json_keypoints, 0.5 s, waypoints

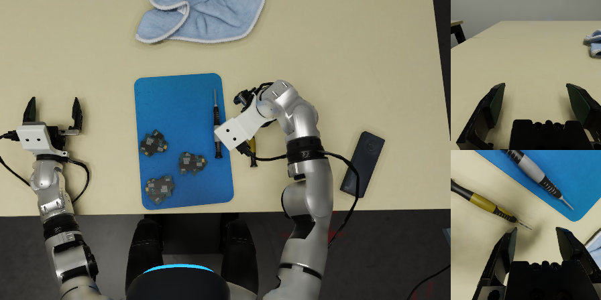R 382 -121 64, 17 22 -96, 72 64 28, 50. L 409 284 33, 100 0 -9, 0 -100 1, 82. Camera 154 -1 855, 18 -9 -98, -2 -100 9
{"right": {"points": [360.9, -147.0, 178.9, 356.9, -143.3, 54.1, 406.9, -98.5, 73.3]}, "left": {"points": [289.4, 283.7, 43.6, 409.0, 233.1, 32.9, 408.7, 334.9, 32.2]}}

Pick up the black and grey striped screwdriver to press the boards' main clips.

{"right": {"points": [341.6, -91.1, 173.9, 364.9, -116.3, 54.4, 379.9, -53.5, 61.7]}}
